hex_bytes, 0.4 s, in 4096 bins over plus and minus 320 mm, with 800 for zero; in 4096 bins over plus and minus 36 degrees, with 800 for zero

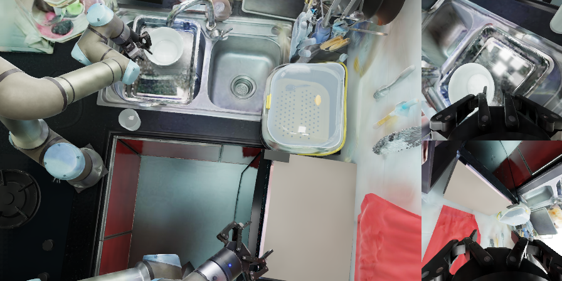R 130 1063 -69, 69 54 48, -57 1 82, 87. L -258 1432 598, 33 94 -4, -79 25 -56, 36. Camera 1660, 0 98 18, 100 0 0

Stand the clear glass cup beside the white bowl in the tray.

8008008008008008000008028027EF80080080097B
